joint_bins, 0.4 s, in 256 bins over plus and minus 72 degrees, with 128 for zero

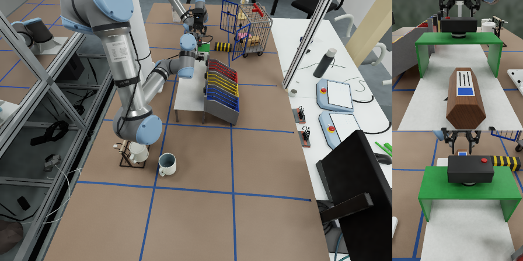R joints 32 -71 115 -50 121 -3, 343 -80 244, 1 64 -77, 100 -1 0, 78. L joints -39 -96 -82 -206 -126 -14, 346 292 164, -2 -89 -45, -100 2 0, 53. Camera 436 -1135 1007, -4 57 -82, 100 7 0

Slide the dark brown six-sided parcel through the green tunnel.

128 128 128 128 128 128 226 128 128 128 128 128 128 48
